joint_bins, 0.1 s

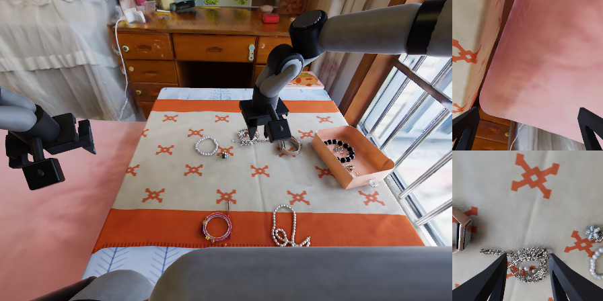R joints -85 28 -79 -82 -23 -54 -62, 462 -28 78, 1 1 -100, -22 98 1, 38. L joints 59 91 96 -111 14 -65 -99, 361 400 106, 23 10 -97, -43 90 -1, 89. Torso joints 455. Base. Camera 65 61 438, 69 -1 -73, -1 -100 0

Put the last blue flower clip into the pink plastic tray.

128 121 128 129 131 133 125 113 128 128 128 128 128 128 128 252 128 128 128 128
